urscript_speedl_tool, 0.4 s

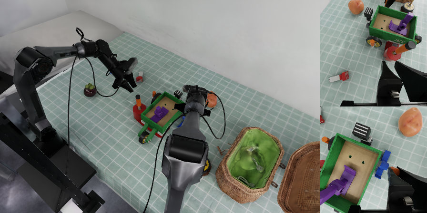R 127 733 534, 4 93 36, 97 4 -23, 16. L -130 695 659, 53 82 -20, -35 0 -94, 28. Camera 826, 0 79 62, 100 1 0

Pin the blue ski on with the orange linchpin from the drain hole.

speedl(in_tool([-0.008, 0.002, 0.020, 0.00, 0.00, 0.00]), a=5) # right
rq_move(252) # right
speedl(in_tool([0.000, 0.000, 0.000, 0.00, 0.00, 0.00]), a=5) # left
rq_move(184) # left
